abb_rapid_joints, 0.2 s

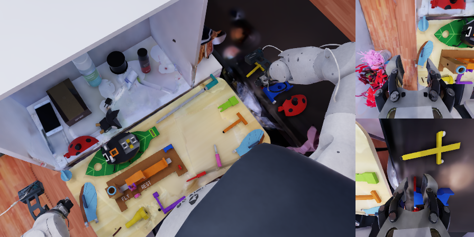R joints -3 -31 -70 -66 31 -7 14, 360 -539 17, 26 -1 -97, -5 -100 -1, 34. L joints 103 -42 -76 -110 43 22 -57, 365 351 142, 42 0 -91, 0 -100 0, 59. Camera 131 39 1150, 25 -17 -95, -57 -82 0
T_ROB_R: MoveAbsJ [-3.1,-30.6,-69.8,-65.9,31.5,-6.7,13.5], vmax, fine, tool0;
T_ROB_R: g_MoveTo 33.5;
T_ROB_L: MoveAbsJ [102.7,-41.8,-76.1,-110.5,42.5,21.6,-57.1], vmax, fine, tool0;
T_ROB_L: g_MoveTo 59.4;

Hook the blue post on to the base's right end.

T_ROB_R: MoveAbsJ [-3.7,-30.8,-69.6,-65.5,31.7,-6.8,13.3], vmax, fine, tool0;
T_ROB_R: g_MoveTo 28.4;
T_ROB_L: g_MoveTo 60.4;
